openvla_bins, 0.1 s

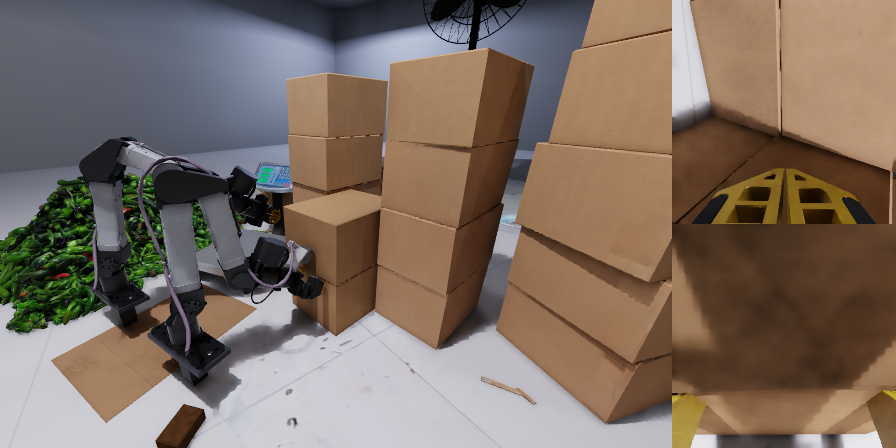R -78 167 838, 66 18 73, 69 24 -68, 93. L -204 -25 947, 62 26 74, 38 -93 1, 0. Camera 615, 0 -93 -36

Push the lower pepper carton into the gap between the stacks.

138 124 136 129 129 127 255 128 128 128 128 128 128 0
